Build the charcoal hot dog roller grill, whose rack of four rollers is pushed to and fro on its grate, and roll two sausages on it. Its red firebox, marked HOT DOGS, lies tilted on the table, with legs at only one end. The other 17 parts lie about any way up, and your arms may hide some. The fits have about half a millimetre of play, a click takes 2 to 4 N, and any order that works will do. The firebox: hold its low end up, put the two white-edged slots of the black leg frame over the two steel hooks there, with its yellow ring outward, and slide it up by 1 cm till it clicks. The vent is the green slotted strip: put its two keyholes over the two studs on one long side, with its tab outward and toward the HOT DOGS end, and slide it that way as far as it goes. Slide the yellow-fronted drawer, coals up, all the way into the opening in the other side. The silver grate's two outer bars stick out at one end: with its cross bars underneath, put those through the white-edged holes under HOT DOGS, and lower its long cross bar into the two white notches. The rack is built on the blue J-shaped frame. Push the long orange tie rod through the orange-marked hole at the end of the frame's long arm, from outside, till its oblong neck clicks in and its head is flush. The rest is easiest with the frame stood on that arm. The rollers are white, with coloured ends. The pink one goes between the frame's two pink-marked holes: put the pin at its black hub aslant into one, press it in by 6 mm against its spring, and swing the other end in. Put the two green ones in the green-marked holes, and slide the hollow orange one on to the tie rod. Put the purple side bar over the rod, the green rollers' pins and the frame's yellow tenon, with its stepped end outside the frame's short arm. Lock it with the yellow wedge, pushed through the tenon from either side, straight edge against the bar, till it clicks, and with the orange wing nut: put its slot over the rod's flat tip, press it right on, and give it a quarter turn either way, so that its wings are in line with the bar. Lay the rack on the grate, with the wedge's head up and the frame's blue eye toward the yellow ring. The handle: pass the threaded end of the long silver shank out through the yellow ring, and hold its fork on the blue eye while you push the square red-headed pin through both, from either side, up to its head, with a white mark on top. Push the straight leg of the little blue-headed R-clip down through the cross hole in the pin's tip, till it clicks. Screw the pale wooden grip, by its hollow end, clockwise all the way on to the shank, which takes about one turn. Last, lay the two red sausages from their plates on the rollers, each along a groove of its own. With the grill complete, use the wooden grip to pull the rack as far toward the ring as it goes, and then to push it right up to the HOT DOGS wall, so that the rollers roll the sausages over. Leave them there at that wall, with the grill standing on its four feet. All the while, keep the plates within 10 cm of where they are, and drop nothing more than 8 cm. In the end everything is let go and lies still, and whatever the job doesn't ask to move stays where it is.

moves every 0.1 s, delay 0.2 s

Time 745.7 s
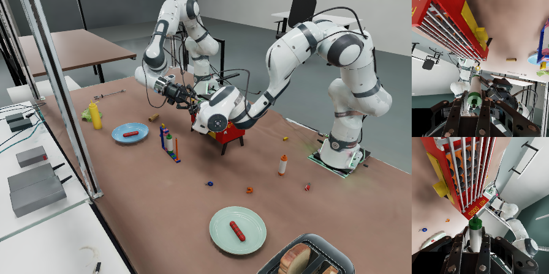C534 R494642537588530463546425548027e464554656 L494636528482525595407526475028e607555478

R500500500500500500514
R500500500500500500508
hold
hold
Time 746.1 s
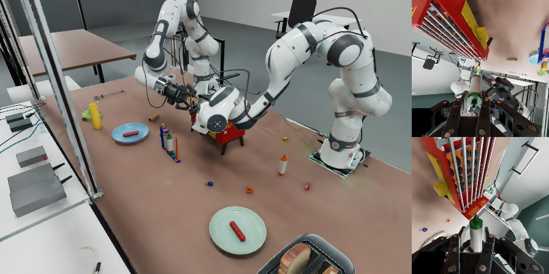C534 R494642536588530463546425548041e464554656 L494636528482525595407527475028e607556478

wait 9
R499499501
R497498502
R493497503
R488495505
R483493508
R481492510
R483492511
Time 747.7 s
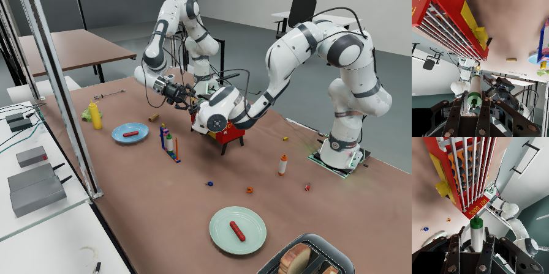C534 R492642536587530462546425547041e464553656 L494636528482525595407526475028e607556478

R486493511
R489495511
R490496511
R491497511501497500500
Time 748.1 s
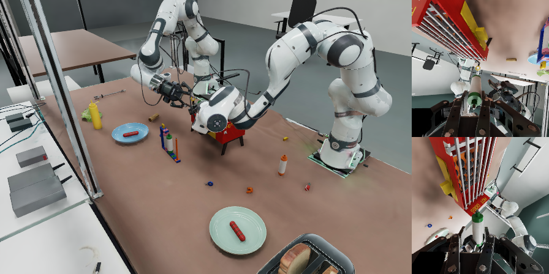C534 R487640538587529460547425547041e463553658 L494636528482525595407526475028e607556478

R492497510501497500500
R492497510
R492497510
R493497509
